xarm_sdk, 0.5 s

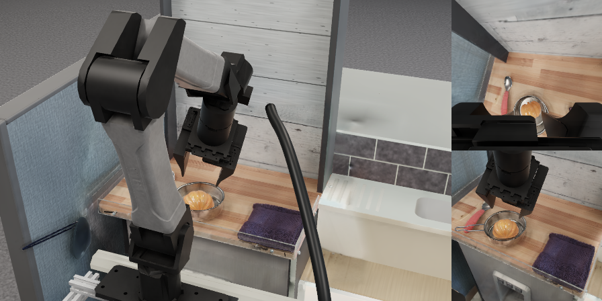R 259 46 67, 43 32 -85, 21 -95 -25, 63. Camera -602 -344 647, 81 32 -49, 37 -93 0
arm.set_servo_cartesian([258.6, 45.9, 66.5, -163.6, -27.9, 4.4])
arm.set_gripper_position(719)

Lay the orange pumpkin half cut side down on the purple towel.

arm.set_servo_cartesian([250.6, 49.7, 75.4, -169.2, -4.4, -30.1])
arm.set_gripper_position(716)
